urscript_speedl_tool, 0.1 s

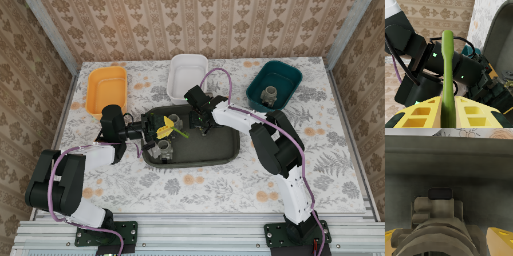R 9 913 560, -5 90 42, 100 2 7, 71. L -107 770 458, 98 8 18, -6 99 -12, 12. Camera 956, -4 86 50, 100 5 0

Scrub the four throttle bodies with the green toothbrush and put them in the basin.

speedl(in_tool([0.059, 0.011, -0.135, -0.01, -0.05, 0.03]), a=5) # right
rq_move(60) # right
speedl(in_tool([0.000, 0.000, 0.000, 0.00, 0.00, 0.00]), a=5) # left
rq_move(255) # left
